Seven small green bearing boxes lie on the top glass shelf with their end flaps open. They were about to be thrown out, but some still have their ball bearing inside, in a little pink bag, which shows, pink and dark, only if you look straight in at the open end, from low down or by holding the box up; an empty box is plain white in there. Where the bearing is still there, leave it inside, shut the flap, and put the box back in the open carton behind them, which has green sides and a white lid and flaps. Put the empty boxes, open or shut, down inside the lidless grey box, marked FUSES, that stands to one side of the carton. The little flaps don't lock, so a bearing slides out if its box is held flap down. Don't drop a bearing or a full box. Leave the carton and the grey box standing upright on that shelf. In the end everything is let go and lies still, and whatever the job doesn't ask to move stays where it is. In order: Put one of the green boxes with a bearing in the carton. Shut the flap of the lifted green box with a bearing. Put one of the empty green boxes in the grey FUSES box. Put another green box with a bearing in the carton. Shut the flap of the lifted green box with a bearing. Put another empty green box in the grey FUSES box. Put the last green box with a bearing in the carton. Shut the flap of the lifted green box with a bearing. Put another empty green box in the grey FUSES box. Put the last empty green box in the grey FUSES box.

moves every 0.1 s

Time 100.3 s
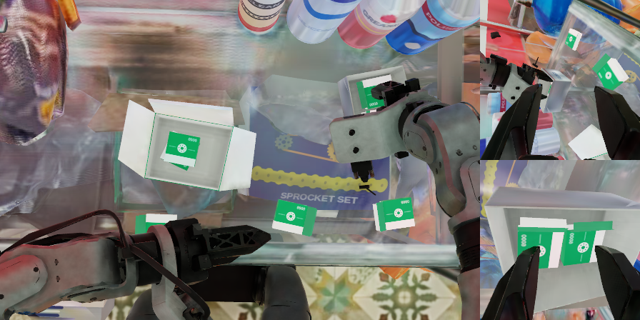C587 R552670268494597524474475593042e557605213 L511647229590543508462587468043e429612209

R499498494
R499498494
R500499497
hold
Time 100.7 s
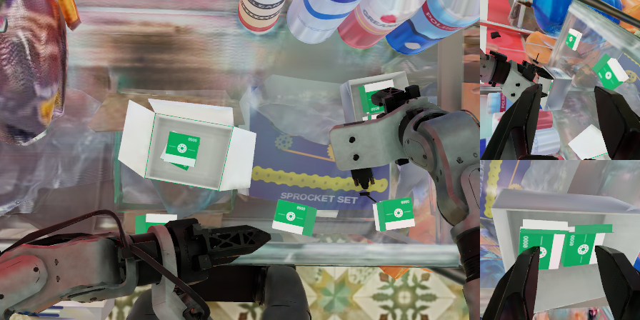C587 R552670266494597524473475593042e558604212 L511647229590543508462587468043e429612209

hold
hold
hold
hold
R499499501
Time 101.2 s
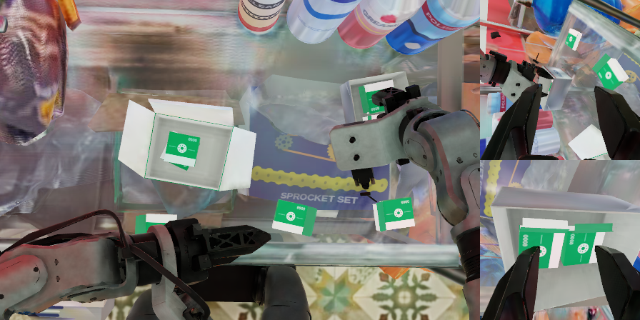C587 R552670266494597524473475593042e558604212 L511647229590543508462587468043e429612209

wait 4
R499495499
R499490498
R500481496
R501476494
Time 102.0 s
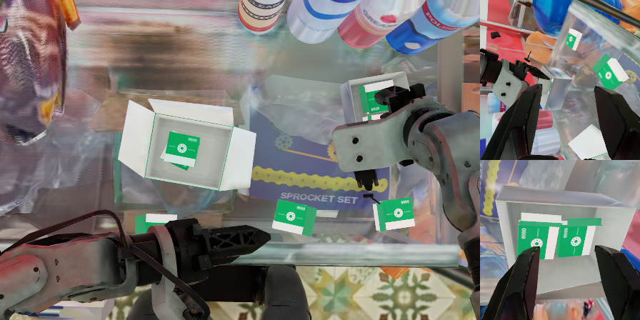C587 R552664266494597525473474593042e559601210 L511647229590543508462587468043e429612209

R502480491498501499500
R503487487496501499500
R505496476492503498500
R508500467490504498500
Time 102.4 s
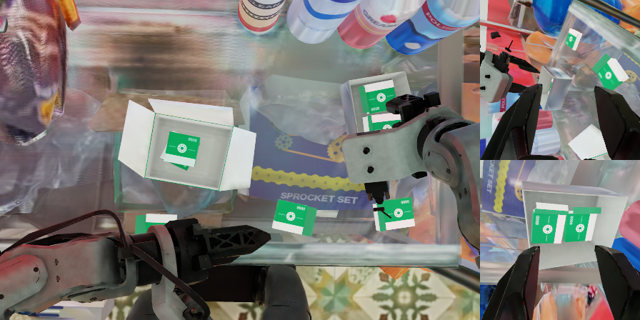C587 R553658261495598522475478594042e561597206 L511647229590543508462587468043e429612209

R508506459489504497500
R509509456489504497500
R507509463491503497500
R506511468491502498514e512505486
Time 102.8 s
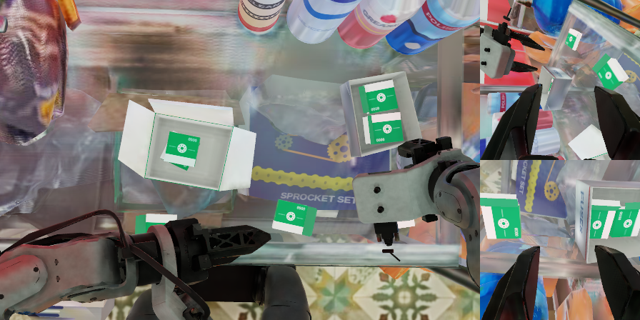C587 R556659250498599514480486597042e566595199 L511647229590543508462587468043e429612209

R506512472491502498514e510508490
R502510477492501498508
R500506485495501498500
R501507487496501499500
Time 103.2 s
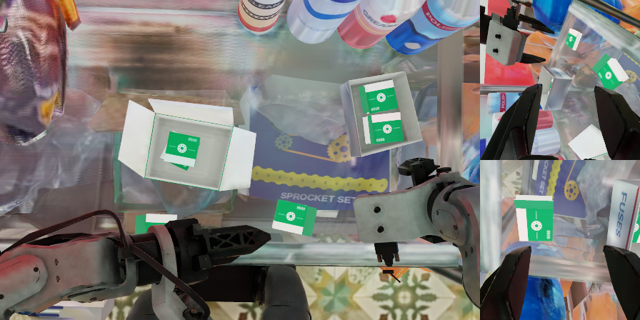C587 R558662242500600506482494598055e568597196 L511647229590543508462587468043e429612209

R502507488496501499500
R502508489495501499500
R502507490496501499500
R502507490496501499500
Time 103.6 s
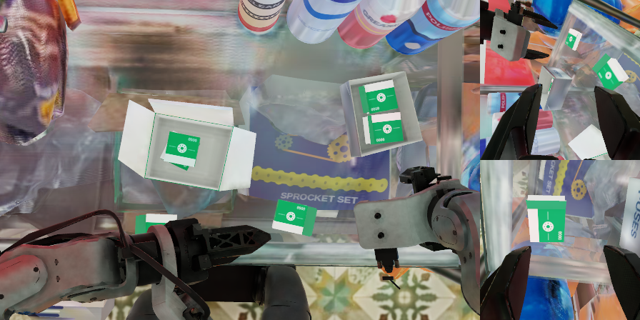C587 R559663238500600503484498599055e569597195 L511647229590543508462587468043e429612209

R500506491496500499500
R501506492496500499500
R502507491496500500500
R501506492497500500500e504506498
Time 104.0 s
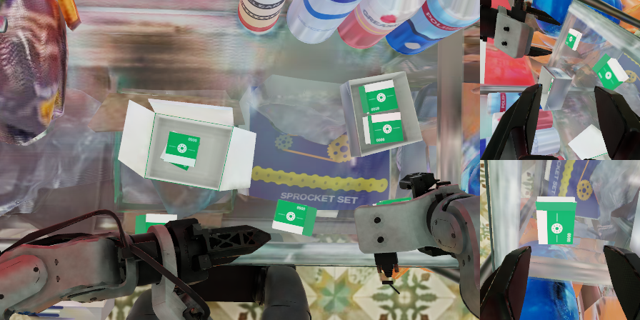C587 R559665236501600500485501599055e569597195 L511647229590543508462587468043e429612209

R501505494
R499501498
hold
R498501499
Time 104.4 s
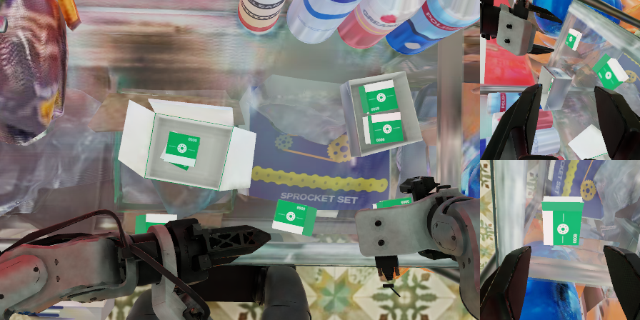C587 R560665236501600499485501599055e570599194 L511647229590543508462587468043e429612209

R499501499
R499502499
R499502499
R499502499
R499502498
R499502498
R499502498
R499502499
R499502499
R499501499
R500502499
R500502499
R500502499
R499502498
R499502498
R499502498
R499502499
R499502499
R499502499
R500502498
R500501498
R500508498
R500514498
R501523498
R501528498
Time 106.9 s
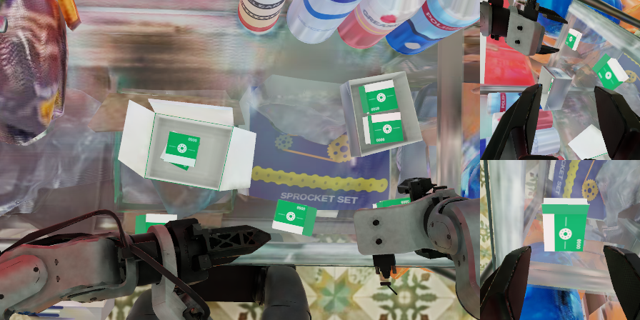C587 R560670235501600499486502599055e570600196 L511647229590543508462587468043e429612209

R500526498
R499521498
R499513498
R499508497
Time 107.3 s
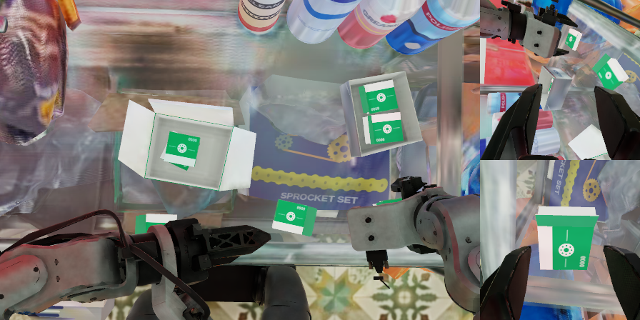C587 R561676235502600499485501599055e569601198 L511647229590543508462587468043e429612209

R499505497
R499505496
R499504496498501500472
R499504496498501500472
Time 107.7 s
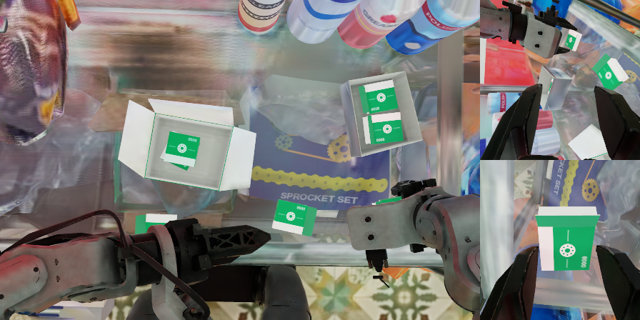C587 R561676236502600500485501599041e569601199 L511647229590543508462587468043e429612209

R499504496498501500484
R498504496498500501490
R498504496498500501491
R498504496497500501491
R499504496
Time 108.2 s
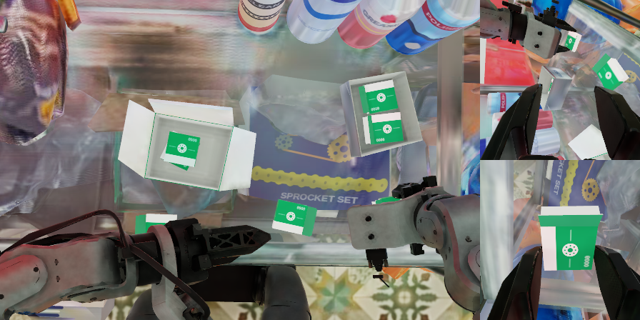C587 R561676236502600500486501599037e569601198 L511647229590543508462587468043e429612209

R499504496
R498494496
R498485496
R491474496498498504490
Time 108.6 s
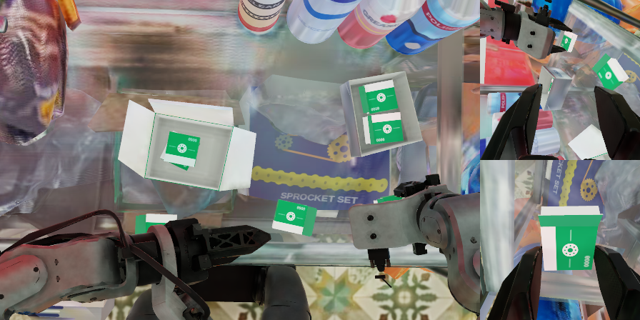C587 R560672236501600500486501599037e570600197 L511647229590543508462587468043e429612209

R486469496497497506490
R482468496497496508490
R473474496496495510490
R466479498496495512490
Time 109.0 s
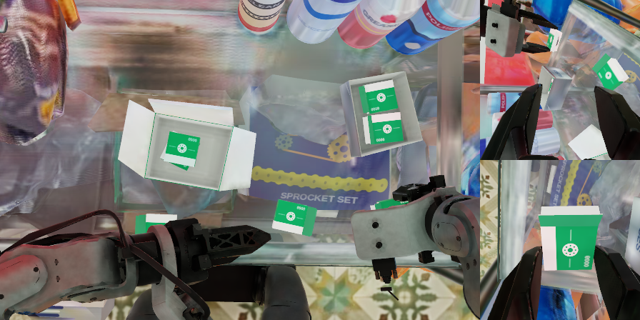C587 R554661236492600498482501598037e570598194 L511647229590543508462587468043e429612209

R461481499496495513490
R457485500497494513490 L499499501501501500500
R455488499497494513490 L498500502502502501500
R455490499496494513490 L498500503503504502500
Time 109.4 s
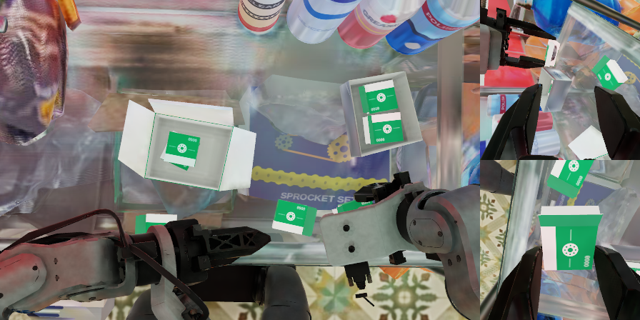C587 R540656236479597493476502597037e568596197 L510647229590543507461586468043e429612209

R469494499497496509490 L499500504502502501500
R473496500497497509490 L498499504504505502500
R473499499497496510490 L497499505506507503500
R472499499496496511490 L497499506507507503500
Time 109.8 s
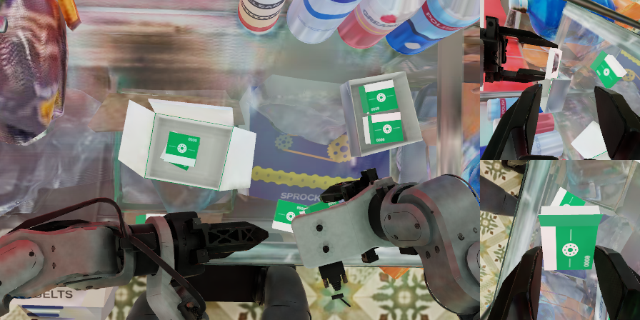C587 R531655236470595489471502596037e566596200 L510647230589545503457586474043e430612210

R477499499497497509490 L498498506506506502500
R481499500497497508490 L498498504504504501500
R483499499497497508490 L499498503503503501500
R485499500498497507490 L499498503503502501500
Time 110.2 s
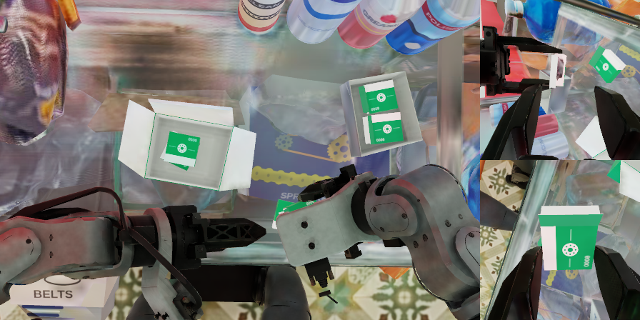C587 R525655236463592485467502595037e564597203 L509648231588547501454586479043e431612211

R486499499498497507490 L500498503503502501500
R487500499498498506490 L500498503503502501500
R490500499498499505490 L500498502
R489499499498498505490 L500498501
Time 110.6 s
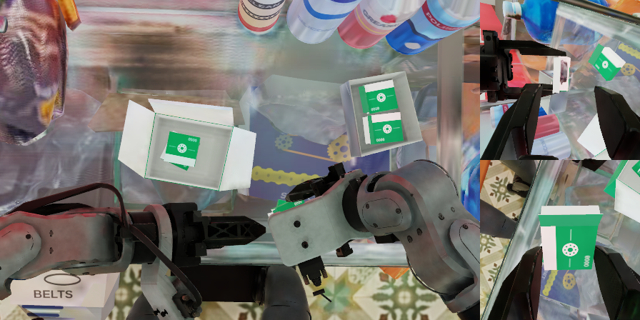C587 R522655236459590483466502594037e563597204 L509648232588548500453586482043e431612211

R489499499498498505490 L500498501
R490499499498498504490 L500498501
R494499498498499503490 L500498501
R495500498 L500498501
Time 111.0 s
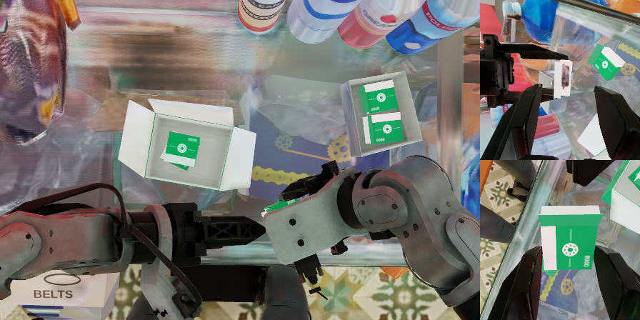C587 R520655236456588482464501593037e563598205 L509648232588548500453586482043e431612211

R496500498 L500498501
R497500498 L500498501
R497500498 L500498501
R496500498
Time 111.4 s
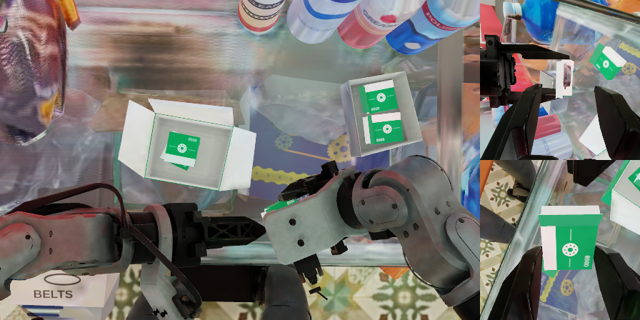C587 R520655236456588482464501593037e563598205 L509647232588548500453586483043e431612211

R497500499
R497500498
R496500498
R496500498
R496500498
R496500498
R496500498
R496500498
R497500498
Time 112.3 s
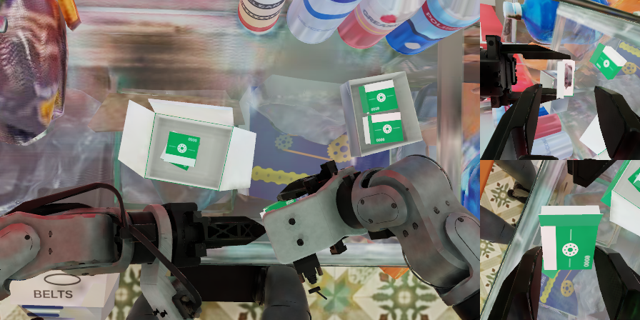C587 R520655236456588481464502593037e563598205 L509647232588548500453586483043e431612211

R497500498
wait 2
L502501501
L505503501
L509505503
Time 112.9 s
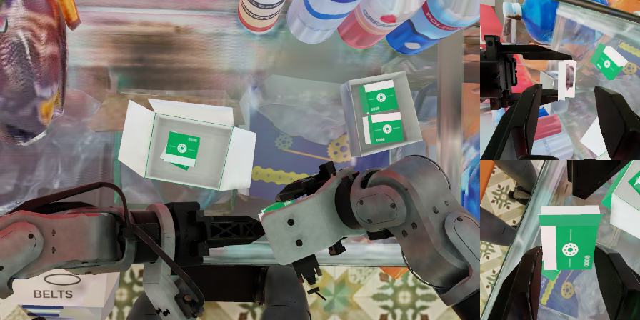C587 R520655236455587481464502593037e563598205 L510647232588548500452586483043e432612212

L511507504
L510508504
L508507503
L502507502
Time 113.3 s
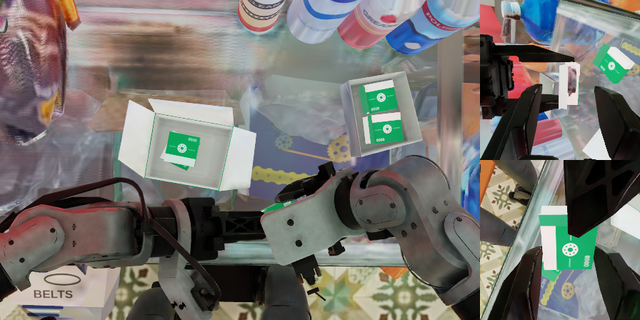C587 R519655235455587481464502593037e563598205 L513650233588548500453586483043e434613214

L497508500
L494508499
L493508496
L493508495
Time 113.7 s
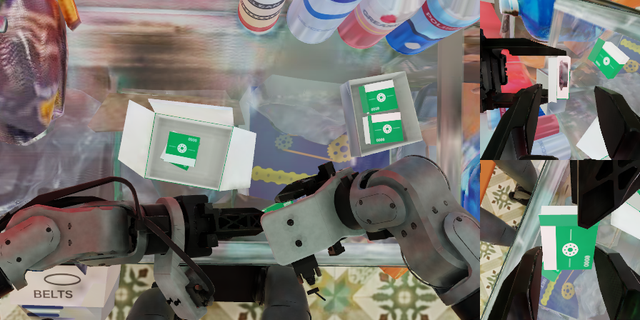C587 R519655235455587481464502593037e563598205 L511651234588548502453587483043e433614214

L493509494
L494510494
L495510495
L498510496
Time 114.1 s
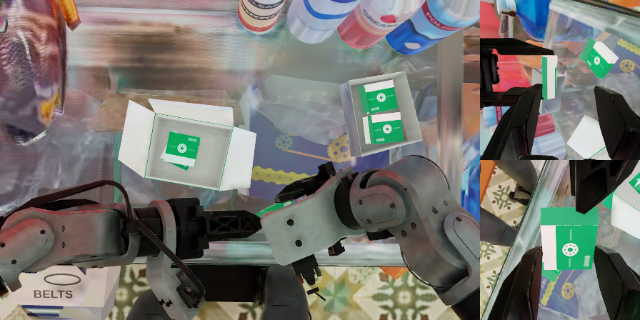C587 R519655235455587481464502593037e563598205 L509654233588548502453587483043e432615213

L500509497
L504508499
L506506500
L506505501
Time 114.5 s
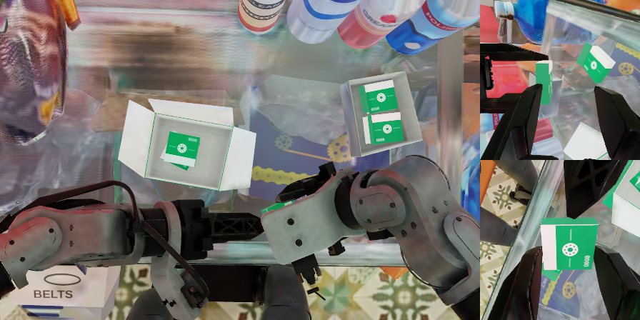C587 R520655235455587480465503593037e563598205 L510655232588548500453587484043e433616214

L505504502
L504504502
L502503502
R498498499 L499499501
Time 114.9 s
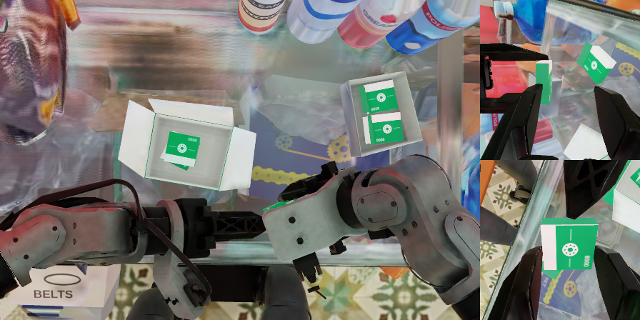C587 R520655236456588481465503594037e563598205 L511656233588548500453587484043e434616214

R498498499 L497494500
R498498500 L495487497
R499499500 L493480496
R500500500 L494481493
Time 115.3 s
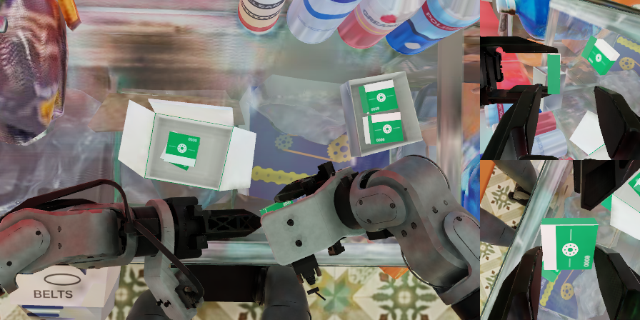C587 R519655236455587481463502593037e563598205 L508651234587549502452586484043e432614212

L496485493
L498493494
L500497496
L501499497
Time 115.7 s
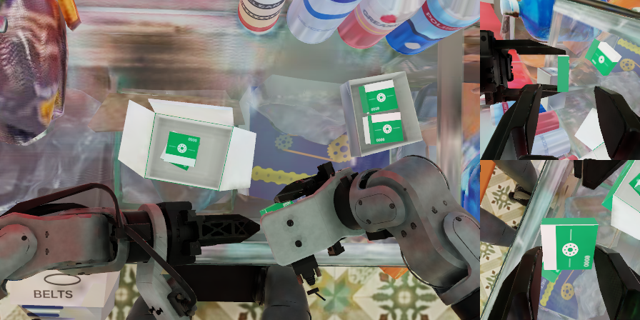C587 R519655235455587481463502593037e563598205 L507649233587549502452586484043e431612211

L501499497
L501499497
L501499498
L502499498
L501499498
L501499498
R496497504503498498490 L495498499500500501500
R492495507505495496490 L489497498501500503500
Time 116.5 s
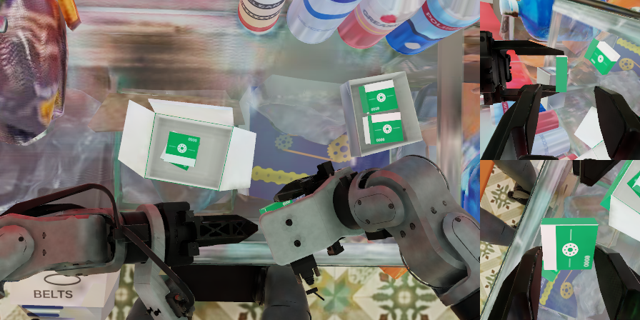C587 R518654236456588481463501593037e562598206 L506648233587550502451586484043e430612210

R483493513508491494490 L476496497502501506500
R478492519510489493490 L467496496502501508500
R481493520509491493490 L468498495501502507500
R479496522510491494490 L470500496501501507500
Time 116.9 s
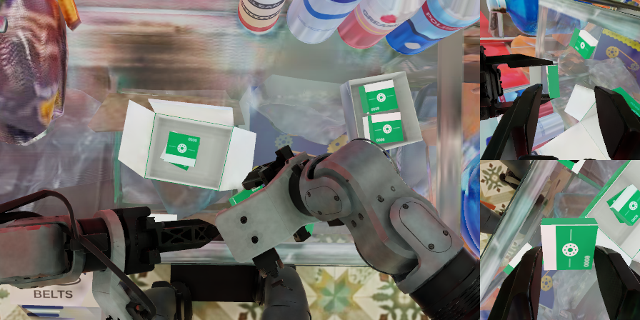C587 R510652241464592485451495587037e554596211 L495646232582557504444582488043e425610203

R475501525510491495490 L469500496501502507500
R471502528512490495490 L466500497501501508500
R472507529513490496490 L468502497501501508500
R474512528513489496490 L472502497502501508500
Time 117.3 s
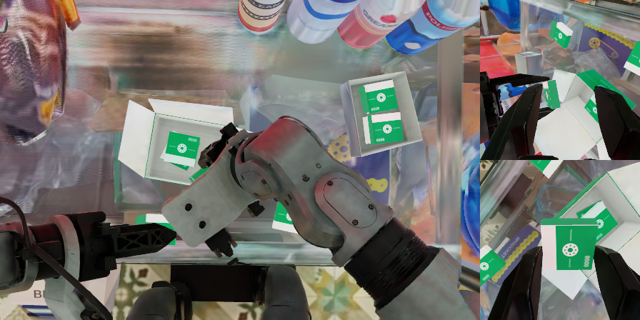C587 R499654248471595491438489578037e543598217 L483646232576564506436576491043e422609198

R478513525512491497490 L477502498501501507500
R481513523513490497490 L480503498501501507500
R484513522514489497490 L482503499501500506500
R490514516511491497490 L488502498500500504500
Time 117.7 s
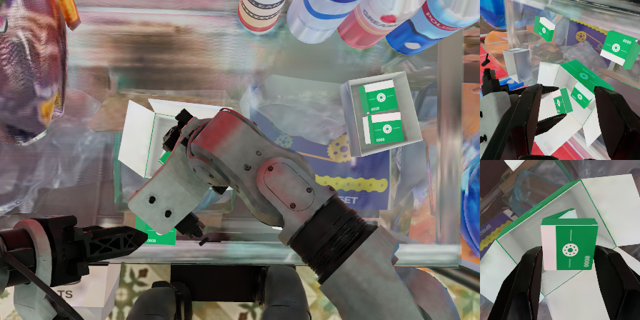C587 R490660254474597499428481566037e534602220 L476646232571570508430571494043e421609195

R498512511508495498490 L493502499
R503513506504499498490 L498503499
R505515503 L500502499
R505515502 L500502499
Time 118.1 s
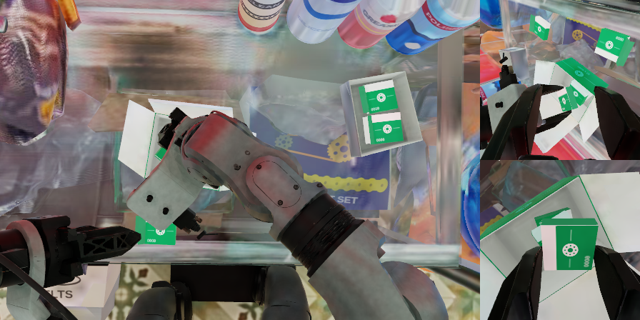C587 R490664256474597503426478564037e533605221 L475646232570571508429570494043e421609194

R505514502 L500502499
R505511502 L500502499
R505509502 L501502498
R504506502 L501502498
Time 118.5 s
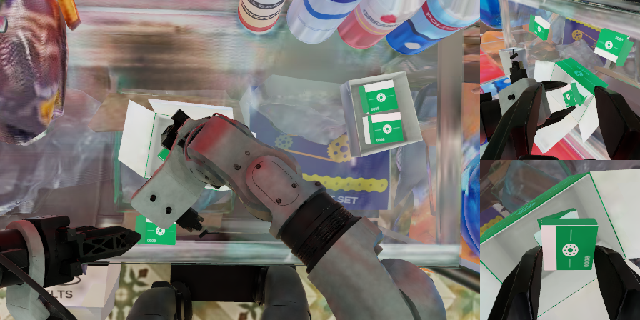C587 R490667256474597503426478564037e533606221 L475646232570571508429570494043e421609194

R504504502 L501502499
R504502502 L496502499498497504500
R504502502 L491502499498495509500
R504502502501499499514 L481501499497492514500
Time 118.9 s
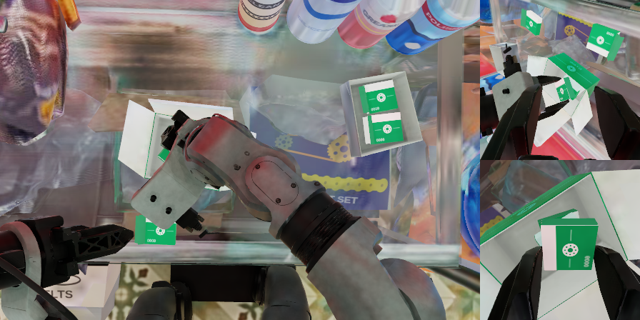C587 R490667255474597503426478564038e533606222 L472646232564576511424564491043e421609193

R504502502501500499506 L472502498496491517500
R504502503 L468502498494490518500
R504501503 L468503498493490519500
R505498503 L473503498493490519500
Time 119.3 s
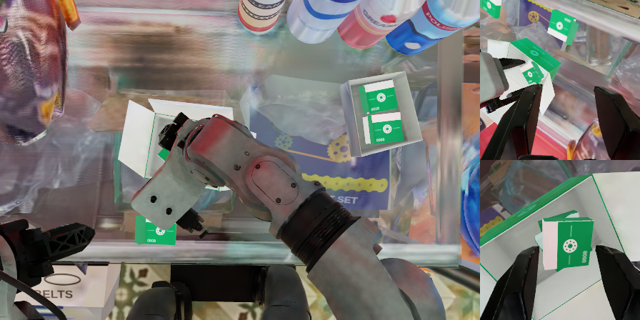C587 R490667255474596503426478563043e533606221 L460645232543589514413545479043e420608190

R504495503 L476503498493489518500
R504487503 L482503497494492514500
R503479503 L487502498494494511500
R502480501500503499500 L493501498496496507500
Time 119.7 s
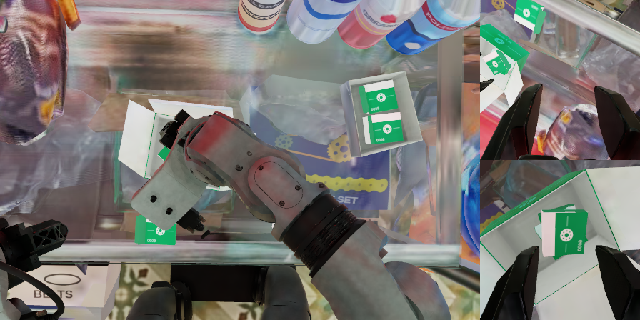C587 R491663256475597503426479563043e533604221 L454646231526596512410528468043e420608190

R501486498499505499500 L498501499498498503500
R500493491497513498500
R499497486495519498500
R497500479494523498500e502490496
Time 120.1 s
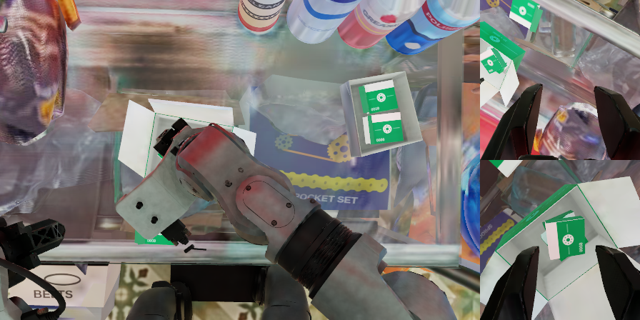C587 R490660252478597503436483575043e533600220 L453646231524596512410526467043e420608190

R497501474493524499500e502491496
R496501471494523499513
R495503470493523499513
R498504481495516499508
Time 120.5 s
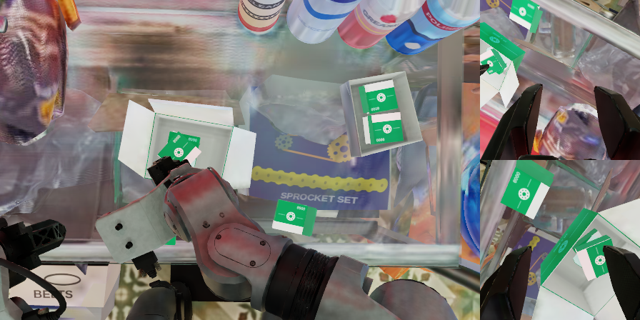C587 R488661242479598501458490590055e533597218 L453646231524596511410526466043e420608190

R498505483496515500500
R497505485496516500500
R498505486496513500500
R498505488497513500500
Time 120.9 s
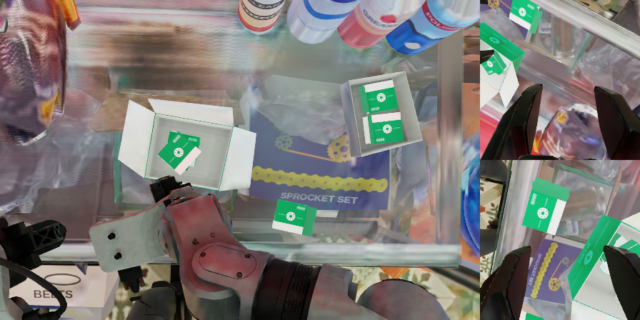C587 R487662236479598500474495596056e532597218 L454646231524596511410526466043e420608190

R499506490497513501500
R499507490496513500500
R499506493497510500500
R499505494498509501500
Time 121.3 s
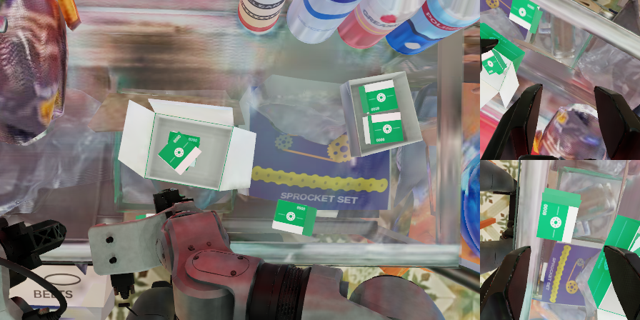C587 R486664232478598499487498599056e531598219 L454646231524596511409526466043e420608190

R499504496498510501500
R499505494497511501500
R500503497498508501500
R500502498499506501500
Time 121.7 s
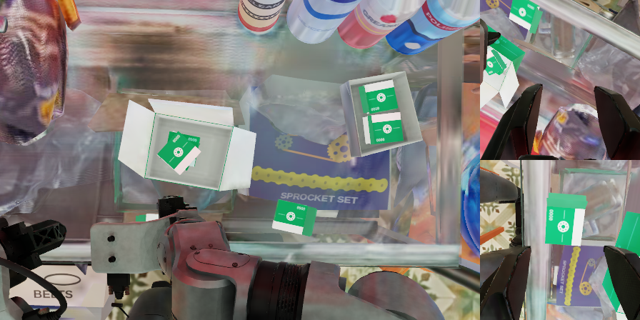C587 R486665230477597499498501600056e531600220 L454646231524596511409526467043e420608190

R500502499499505501500
R501502499499504500500e503508503
Re502507503
R500500503
